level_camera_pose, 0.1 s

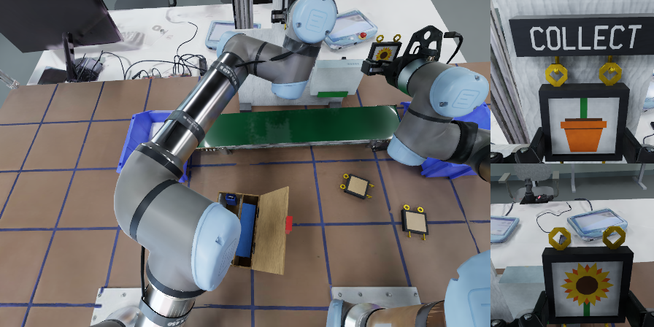R 358 489 529, 3 53 84, 100 0 -3, 72. L 118 431 673, 2 52 86, 100 1 -3, 72. Camera 814, -5 91 41, 100 6 0
R590622382503553584600500497072 L529608418502552586600501497072

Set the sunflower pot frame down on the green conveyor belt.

R590622382503553584600500497060 L529606417503555584600501496060
